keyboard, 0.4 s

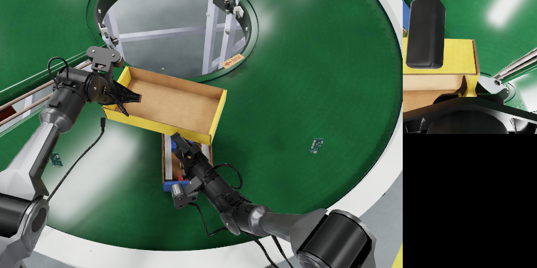R -19 698 350, -63 6 77, 4 100 -4, 72. L -184 687 488, 11 85 52, -98 -1 21, 8. Camera 850, 5 88 48, 100 -5 0

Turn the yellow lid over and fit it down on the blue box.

L> f1 s1 x8
